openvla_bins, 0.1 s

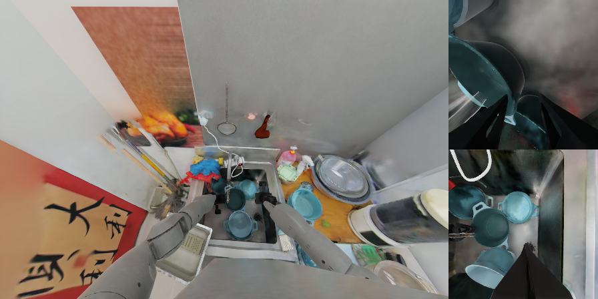R 247 323 871, 0 19 98, 100 1 -1, 0. L -16 422 1048, 42 41 81, -91 25 34, 55. Base. Camera 1159, 0 -62 -79

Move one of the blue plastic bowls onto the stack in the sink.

128 128 128 128 128 128 0 130 128 129 128 130 127 159 128 128 128
